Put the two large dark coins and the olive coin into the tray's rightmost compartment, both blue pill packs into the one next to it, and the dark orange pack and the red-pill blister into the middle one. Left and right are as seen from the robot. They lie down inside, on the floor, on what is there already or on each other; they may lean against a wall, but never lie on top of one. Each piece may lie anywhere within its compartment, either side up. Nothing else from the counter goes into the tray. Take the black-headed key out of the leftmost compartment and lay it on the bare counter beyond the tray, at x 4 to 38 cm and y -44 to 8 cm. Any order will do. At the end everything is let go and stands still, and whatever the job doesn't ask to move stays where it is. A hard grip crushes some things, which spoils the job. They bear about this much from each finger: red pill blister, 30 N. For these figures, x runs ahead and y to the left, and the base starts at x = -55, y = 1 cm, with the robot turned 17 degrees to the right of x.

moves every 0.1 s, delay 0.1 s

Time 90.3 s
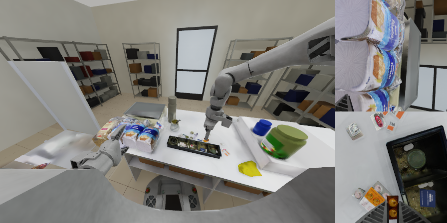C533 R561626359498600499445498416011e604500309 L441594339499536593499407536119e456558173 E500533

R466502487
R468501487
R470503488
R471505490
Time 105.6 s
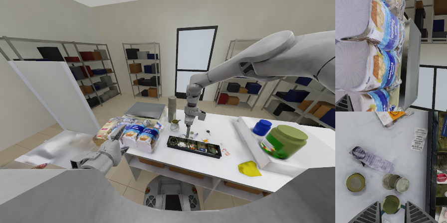C533 R534633376496599490472489405030e577512323 L441594339499536593499407536119e456558173 E500533

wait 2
R499503500
R499505500
R499506501
R499505501
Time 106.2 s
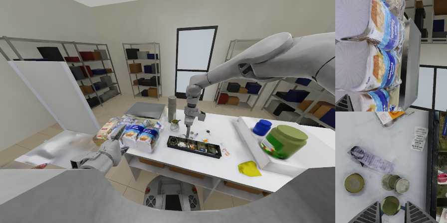C533 R534634375496599490472489405030e577512323 L441594339499536593499407536119e456558173 E500533

R499505501
R499505501
R500504501
R500503501
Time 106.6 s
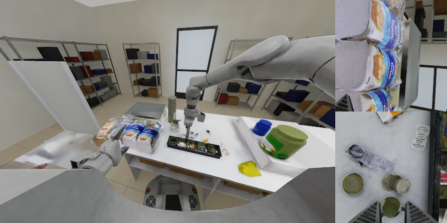C533 R534636375496599490472489405030e577514324 L441594339499536593499407536119e456558173 E500533

R500503501
R500503501
R500502501
R500502501
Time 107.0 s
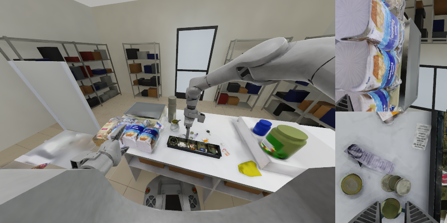C533 R533637375495599490472489405030e577515324 L441594339499536593499407536119e456558173 E500533

R500502501
R500502501
R500502502
R500500500
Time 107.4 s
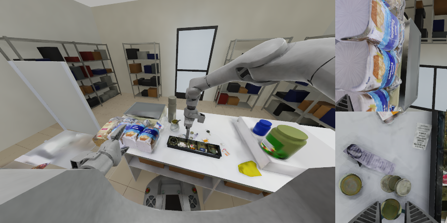C533 R533638375495599490472489405030e577515324 L441594339499536593499407536119e456558173 E500533

hold
R500499500
R500498500
R501497500
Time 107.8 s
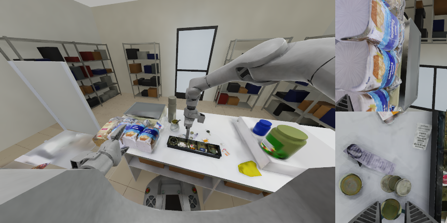C533 R533638375496599490473489404030e577515324 L441594339499536593499407536119e456558173 E500533

R501497500
R500499501
R500502500
hold
hold
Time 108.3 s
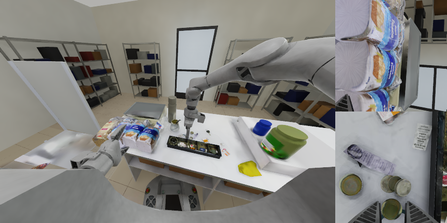C533 R534638375496599490473489404030e577515324 L441594339499536593499407536119e456558173 E500533

R500501500499501500495
R500501500499501500495
R500501500500500500494
R500501499500500500494
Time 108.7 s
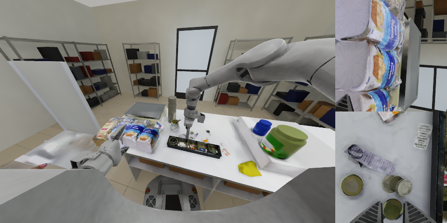C533 R534638376496599490472489405025e576515324 L441594339499536593499407536119e456558173 E500533

R500497498500500500494
R500494498499500500494
R500476499499500500507
R501459502
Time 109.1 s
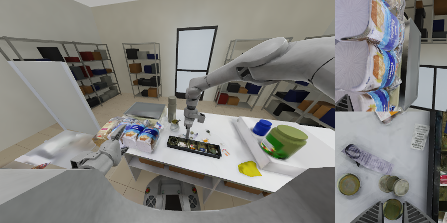C533 R533636374496599489473488404024e577514324 L441594339499536593499407536119e456558173 E500533

R501469504
R500487504
R500497500
R500497500
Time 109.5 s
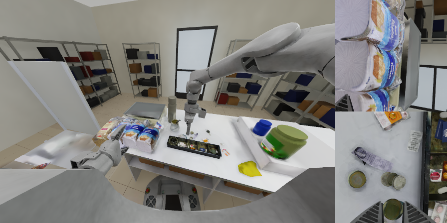C533 R534628375496599489473489404024e577508323 L441594339499536593499407536119e456558173 E500533

R500497500
R500498500
R499498500
hold
hold
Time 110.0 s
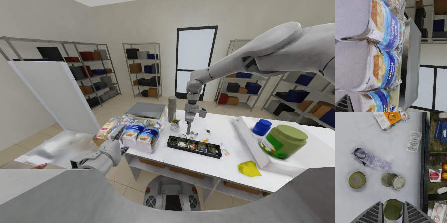C533 R534627375496599489473489404024e578508323 L441594339499536593499407536119e456558173 E500533

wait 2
R506498495501501500500
R511496490
R521496483502500500500
R527498479
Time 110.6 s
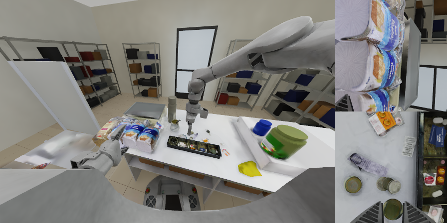C533 R536626372496599491472490404024e582505321 L441594339499536593499407536119e456558173 E500533

R520499484
R519499485501501500500
R525500480
R529500475501500499500
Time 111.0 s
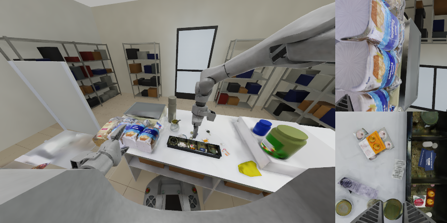C533 R545626365496600492472491404024e592501317 L441594339499536593499407536119e456558173 E500533

R528499476502500499500
R529499476
R528499477502500500500
R528500478
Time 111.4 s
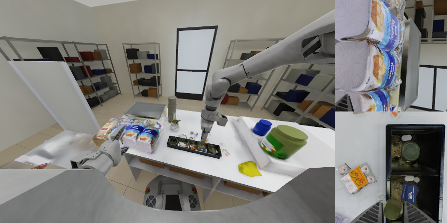C533 R556626354497600494472493404024e603498309 L441594339499536593499407536119e456558173 E500533

R525501479502500500500
R520501484
R513500490
R510504493502500500500e513506488
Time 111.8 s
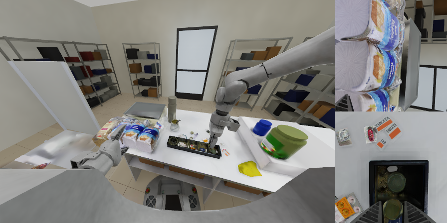C533 R566627346497600495471495404024e612497300 L441594339499536593499407536119e456558173 E500533

R509509494e511509490
R508510493
R507510493501500500500
R505508495
